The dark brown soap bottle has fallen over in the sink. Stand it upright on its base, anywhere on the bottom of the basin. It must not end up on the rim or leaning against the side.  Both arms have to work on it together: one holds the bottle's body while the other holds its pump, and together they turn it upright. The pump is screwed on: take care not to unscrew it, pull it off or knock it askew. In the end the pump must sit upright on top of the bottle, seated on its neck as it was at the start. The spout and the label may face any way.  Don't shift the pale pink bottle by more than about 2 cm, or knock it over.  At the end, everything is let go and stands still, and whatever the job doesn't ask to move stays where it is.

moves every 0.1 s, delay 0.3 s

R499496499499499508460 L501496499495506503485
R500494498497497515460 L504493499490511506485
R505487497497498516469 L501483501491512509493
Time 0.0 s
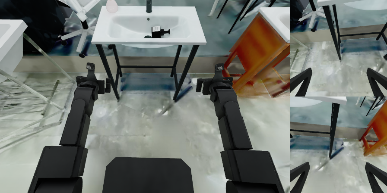C560 R580628350514551585598484494099e581606232 L441631352494555584599512499099e432607235

R509483498498499516489 L505478504492513509500
R505482499499498516500 L512480502492514507500
R503484498499498516500 L512483500491514507500
R503485495499498515500 L514483498491513508500
R502486494498498516500 L516483498491513508500
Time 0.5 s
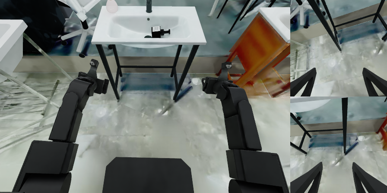C560 R576626348492558581599513500052e582606231 L443629350501570572595522477084e424603239

R501486492498498516500 L522484496491514507500
R500487491498499516500 L521485496491514508500
R498488489498498516500 L524485494491514508500
R495489487498498517500 L526486494491514508500
R493491484497498517500 L530486492491514507500
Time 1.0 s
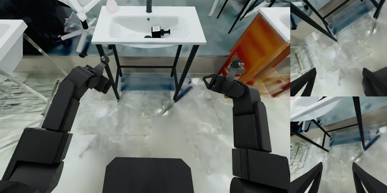C560 R574620345469556577590544505052e583606230 L450625346506584554583526450084e418599248

R490493481497498517500 L532487491490513507500
R489495480497498517500 L536488489490514507500e495483532
R490494480497499517500 L542488489491514505500e467452554
R495497487498500510500 L521492494496510507500
R494497486498500510500 L505493495497510512500
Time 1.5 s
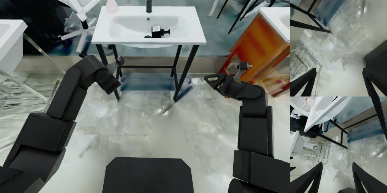C560 R569614338448545572571570508052e580607228 L462621339503594534565524428084e418594260

R491495482497498514500 L526497485491510507500e490448550
R492497484498499511500 L526494490494512508500e498453548
R493498484498500510500 L521491494496510507500
R491495482498499513500 L525497486492509507500
R491497482498499511500e499499482 L526498486493510507500e520462539
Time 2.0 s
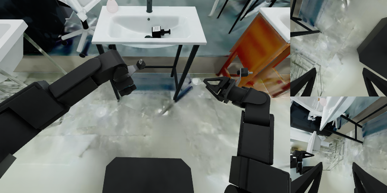C560 R563611331435535568553585507052e576608223 L478618333501598519548517414084e410574282

R491498482497499511500e503498481 L530492493496510507500
R490498479497498510500 L533495488493510506500
R489496481498498509500 L533498487493510506500
R491498487499499506500 L518498496497505505500e526474522
R493499490499500506500e505497488 L513499499498503504500e521478517
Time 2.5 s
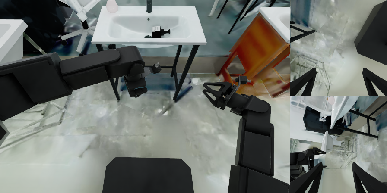C560 R559608324428522565533594505052e574608217 L490615327493599508533509406084e417557299

R494498489499500506500e509496487 L512499498498503505500
R494503486498498503500 L516499496497504504500
R496500490499499504500 L517499495497504502500
R496499493499499503500 L510499500498502502500e519478512
R496499493e505497492 L506499501e518472513
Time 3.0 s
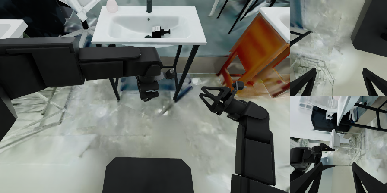C560 R555606319424514563522597504052e574608212 L498614323488599502524505403084e428548308

R496500493499500503500e505497492 L504496505502502504500
R497502492 L507499500500502503500
R499501494499500502500 L508501497498502503500e518484507
R498500494 L508501498498501502500e519479509
R499501495 L503497506502501503500
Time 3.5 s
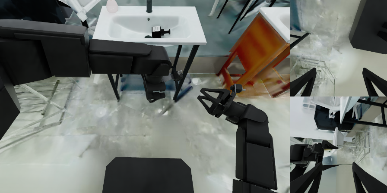C560 R552606316422510562516599503052e575607209 L505613320486599499519501402084e436541312

R499501496e504498496 L500498505
R500501498e504498497 L499501502
R500502497 L499501502
R501502497
R501502497 L500501502
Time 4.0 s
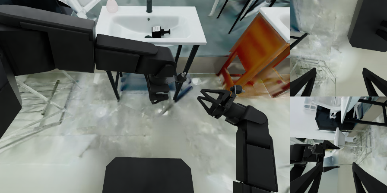C560 R552605315422509562514599503052e575607208 L507613319484599497517499401084e441536314

R501501498
hold
hold
hold
hold
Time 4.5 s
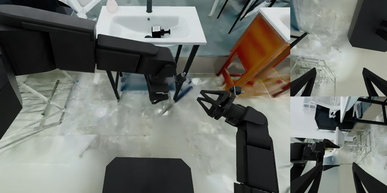C560 R552606314422510562514599502052e576607207 L507614319484599496518499402084e442536314

B505501499
B510501498
B515502498
B518502497
B520503497
B520503497
B520503496
B520503496
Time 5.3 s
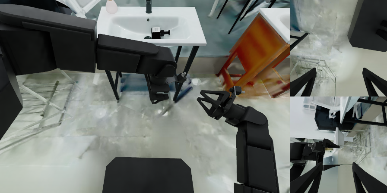C560 R552606314422510562514599502052e576607207 L507614319484599496518499402084e442536314

B520503497
B520503497
B521503497
B521503497
B521503496
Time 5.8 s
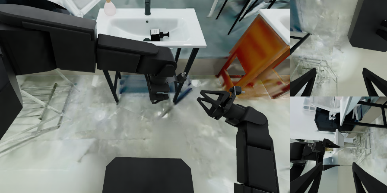C560 R552606314422510562514599502052e576607207 L507614319484599496518499402084e442536314

B520503496
B520503497
B520503497
B520503497
B520504497
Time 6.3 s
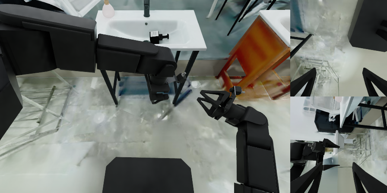C560 R552606314422510562514599502052e576607207 L507614319484599496518499402084e442536314

B520504496
B520504496
B520503497
B520503497
B521503497
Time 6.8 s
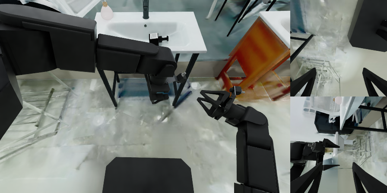C560 R552606314422510562514599502052e576607207 L507614319484599496518499402084e442536314

B521503497
B521503497
B520503496
B520503496
B520503497
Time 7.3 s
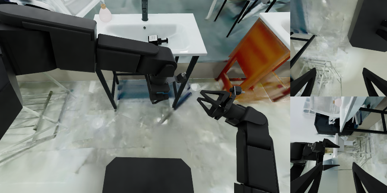C560 R552606314422510562514599502052e576607207 L507614319484599496518499402084e442536314

B520503497
B520503497
B520503497
B520504496
B520504496
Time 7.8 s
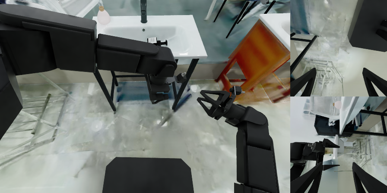C560 R552606314422510562514599502052e576607207 L507614319484599496518499402084e442536314

B520504497
B520503497
B520503497
B520503497
B520503496
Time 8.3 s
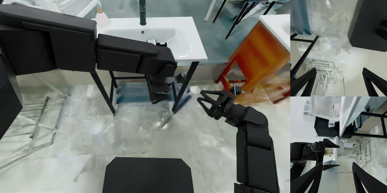C560 R552606314422510562514599502052e576607207 L507614319484599496518499402084e442536314

B520503497
B520503497
B521503496
B521503496
B521503497
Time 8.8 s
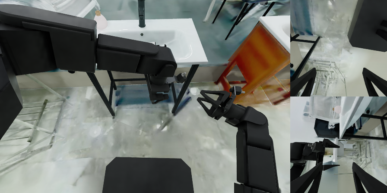C560 R552606314422510562514599502052e576607207 L507614319484599496518499402084e442536314

B520504497
B520504497
B520504497
B520503497
B520503496
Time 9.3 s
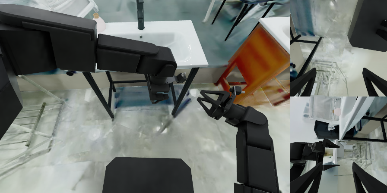C560 R552606314422510562514599502052e576607207 L507614319484599496518499402084e442536314

B520503496
B520503497
B520503497
B520503497
B520503496
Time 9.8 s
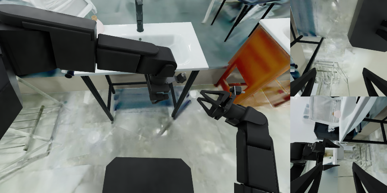C560 R552606314422510562514599502052e576607207 L507614319484599496518499402084e442536314

B520503496
B520503497
B520504497
B520504497
B520504497
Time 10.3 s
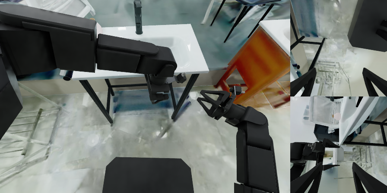C560 R552606314422510562514599502052e576607207 L507614319484599496518499402084e442536314

B521503497
B521503497
B521503497
B520503496
B520503496
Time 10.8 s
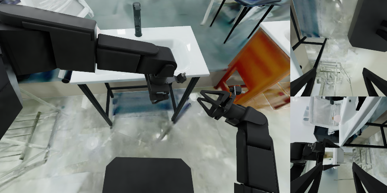C560 R552606314422510562514599502052e576607207 L507614319484599496518499402084e442536314

B520503497
B520503497
B520503497
B520503497
B520503497
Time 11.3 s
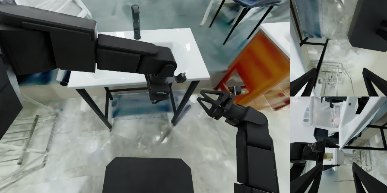C560 R552606314422510562514599502052e576607207 L507614319484599496518499402084e442536314

B520504496
B520504496
B520504496
B520503497
B520503497
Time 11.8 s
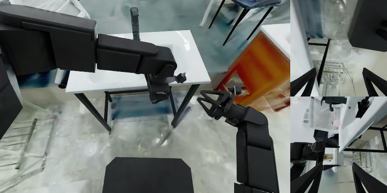C560 R552606314422510562514599502052e576607207 L507614319484599496518499402084e442536314

B520503497
B520503497
B520503497
B520503496
B520503496
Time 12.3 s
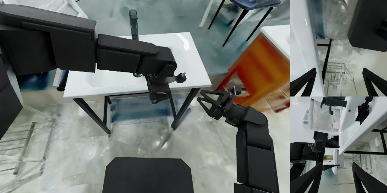C560 R552606314422510562514599502052e576607207 L507614319484599496518499402084e442536314

B520503496
B520503497
B521503497
B521503497
B521503497
